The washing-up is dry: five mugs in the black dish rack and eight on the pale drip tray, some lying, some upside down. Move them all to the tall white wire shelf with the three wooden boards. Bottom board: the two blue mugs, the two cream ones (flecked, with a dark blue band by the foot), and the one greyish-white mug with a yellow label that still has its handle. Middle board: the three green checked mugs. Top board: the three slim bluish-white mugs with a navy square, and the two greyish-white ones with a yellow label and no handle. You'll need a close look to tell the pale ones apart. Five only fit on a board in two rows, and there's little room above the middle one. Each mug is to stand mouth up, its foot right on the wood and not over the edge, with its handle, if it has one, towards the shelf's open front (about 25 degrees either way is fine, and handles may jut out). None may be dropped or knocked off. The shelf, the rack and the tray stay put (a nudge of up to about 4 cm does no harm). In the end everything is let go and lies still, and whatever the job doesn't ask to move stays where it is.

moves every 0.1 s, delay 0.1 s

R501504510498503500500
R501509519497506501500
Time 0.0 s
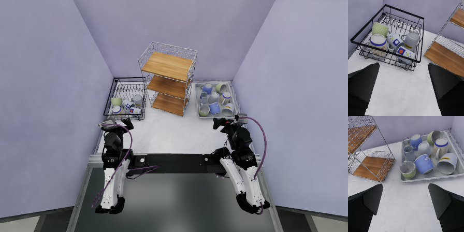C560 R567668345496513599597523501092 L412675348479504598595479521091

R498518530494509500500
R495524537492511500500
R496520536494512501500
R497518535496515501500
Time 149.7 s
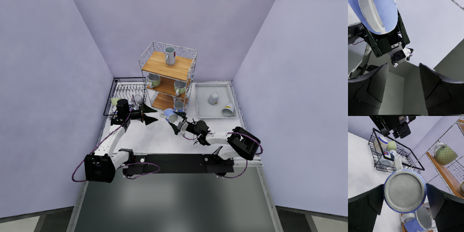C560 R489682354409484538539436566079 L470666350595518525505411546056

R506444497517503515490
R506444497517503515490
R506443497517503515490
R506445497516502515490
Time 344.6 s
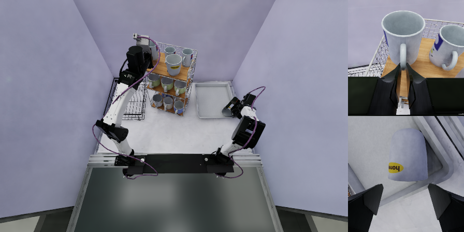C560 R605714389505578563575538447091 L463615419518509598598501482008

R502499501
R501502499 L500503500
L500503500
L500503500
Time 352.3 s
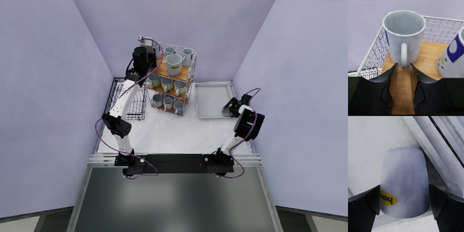C560 R608725397506577563575538446083 L465624431519510598598499481021

hold
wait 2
R499492499499500501490 L498500490
R498484498 L496501481499500501500
R497477497498500502490 L497501466497502503500
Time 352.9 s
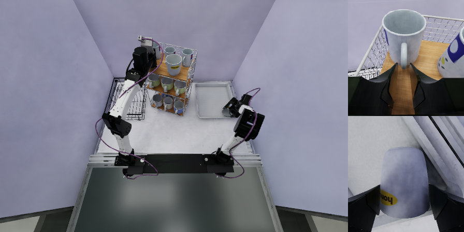C560 R608725397506578562575538445083 L465625431519511598598500481021

R496469499499500502490 L498494452496505504500
R497467502 L498487450497505503500
R491463504503501503490 L504485447497508505500
R485462505503502505490 L511492448495510507500
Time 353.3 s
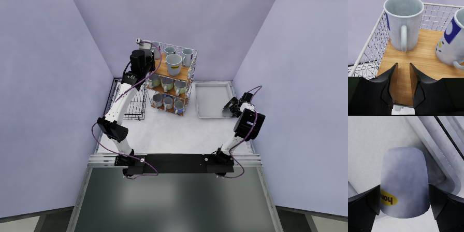C560 R607723395503583556573537442083 L463624421521514597598500479021

R478459506503502507490 L516502449492512509500
R480462508504501505490 L513508461492510508500
R473461508504500506490 L513509460494511508500
R467461506503500508490 L513506456498513507500
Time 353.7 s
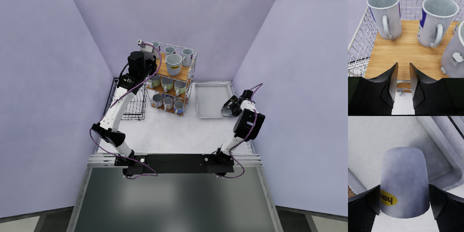C560 R602718394499586552568539438083 L469623409530521593595504468021

R460459505502500510490 L516505449500515506500
R454457503502500511490 L517510448502516505540
R450457500501500513490 L517515453503517505540
R452461498501500513490 L515519463504515504540
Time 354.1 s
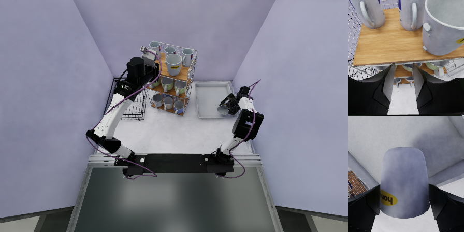C560 R593714394493588547565540436083 L473625397540523589590507457045

R451464494499499514490 L515522470505514503533
R450465492498499514490 L517523473507514502528
R452467490498499514490 L515521475508513501515
R450466489498499514490 L515521475509514500500
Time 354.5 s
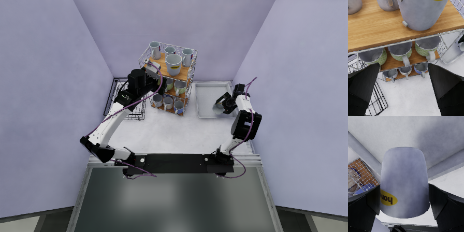C560 R581709392484590541561542432083 L476635387550524583584510446091

R448466487498499515490 L514520476511514499500
R451466487498499514490 L513520478511513499500
R449466486498499516490 L514523477511514498500
R449466485497499516490 L514523476512514498500
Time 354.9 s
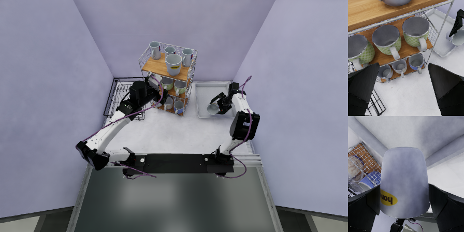C560 R567705388473591533556542429083 L480646380560521577576514437091

R452467485497499516490 L512523477511513498500
R450467484497498516490 L512524475512513497500
R449466483496498517490 L511524474512513496500
R451466482496498517490 L510525474512513496500
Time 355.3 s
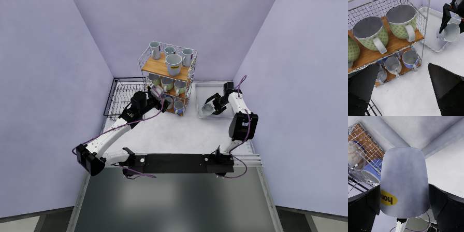C560 R557702385465590526553542426083 L482655374568517571570516430091

R449465481495498518490 L510526473513513497500
R449465479495498519490 L511525474514513496500
R452466479495498518490 L510524475513512496500
R451465476494498519490 L511524476513512496500
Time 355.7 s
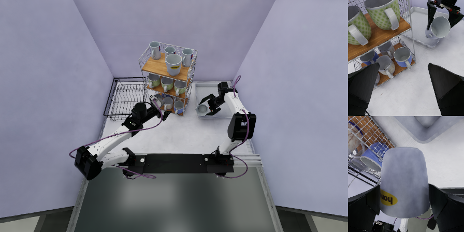C560 R545699381455588518549541423083 L485667367576511564562520424091

R451464473492497520490 L512521477513511496500
R455465474493497519490 L511516479513510495500
R455464470492497520490 L513515481512509496500
R456463467491497520490 L515516484512509496500
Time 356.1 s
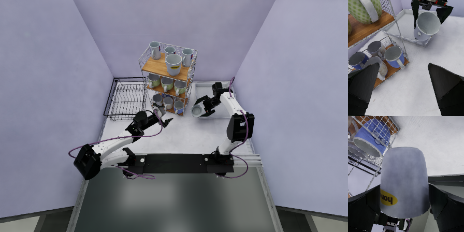C560 R534695375446584509546539420083 L488676361582505557555524420091

R461465468492497519490 L514516486510508497500
R460466464490496519490 L516519486510508497500
R462470462489496518490 L516515487510507496500
R468474465490497516490 L514509488510506496500
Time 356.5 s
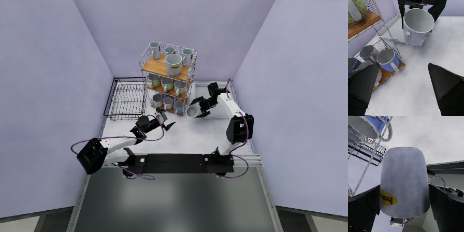C560 R524689369437577502544538419083 L493683358586500550548529417091

R471477466490497516490 L513509490509506496500
R475478469491497515490 L512504492509505496500
R477479472492497514490 L512505493508505496500
R479480475493496513490 L511508493506505498500
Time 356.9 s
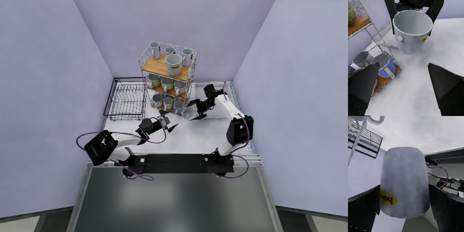C560 R518687364432574496543535417083 L498687357588496547545532417091

R481481477495496512490 L508506493506504498500
R484482479496497512490 L506505494505503498500
R486483480496497511490 L505504494505503498500
R489483482497497510490 L504505494504503499500
